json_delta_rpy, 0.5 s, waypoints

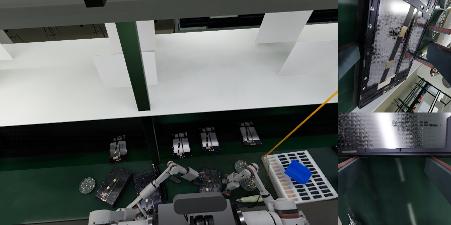R 286 -291 27, 6 23 -97, 97 -25 0, 78. L 324 -161 52, -20 -73 -65, 9 -68 73, 78. Camera -70 75 1355, 63 -2 -78, -6 -100 -3

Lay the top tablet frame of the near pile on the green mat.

{"right": {"position": {"x": 0.2, "y": -10.6, "z": -4.5}, "rotation": {"roll": -1.2, "pitch": 0.1, "yaw": -0.1}}, "left": {"position": {"x": -0.7, "y": -14.8, "z": -3.7}, "rotation": {"roll": -0.3, "pitch": 0.6, "yaw": 0.5}}}
